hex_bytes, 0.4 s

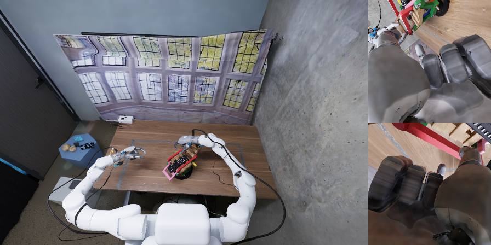R -27 1077 629, -28 94 -21, 65 3 -76, 36, tips -55 -146 233, -51 -189 233, -23 -147 130, -4 -151 127, 16 -156 123. L -284 1055 573, 88 37 -30, 12 44 89, 37, tips -71 143 224, -69 189 224, -30 149 127, -9 149 125, 11 154 120. Camera 1293, 1 76 65, 100 -1 0

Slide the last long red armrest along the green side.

8268008BD7D08017F0995800800800800800800800800800800800800800800800800800800800800800954800800800800800800800800800800800800800800800
